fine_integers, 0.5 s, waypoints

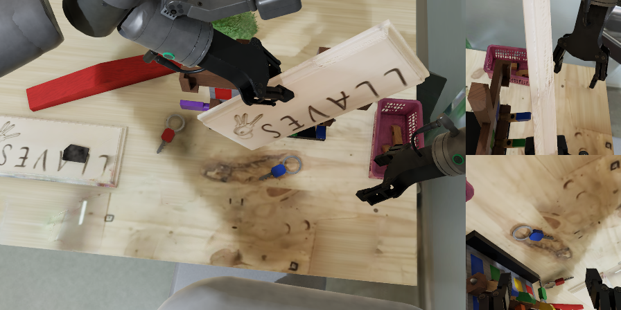R 315 -141 180, -6 42 -91, -89 39 24, 67. L 378 26 319, 3 -78 -63, -96 -18 19, 17. Camera 130 53 841, 27 5 -96, 17 -99 0
31452,-14116,17969,-15403,24658,5909,6726,37819,2561,31943,18767,-14154,7117,1743

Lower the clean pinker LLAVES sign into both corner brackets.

33399,-13099,22464,-14991,23689,8106,5918,36895,2521,30759,16764,-10753,8953,0
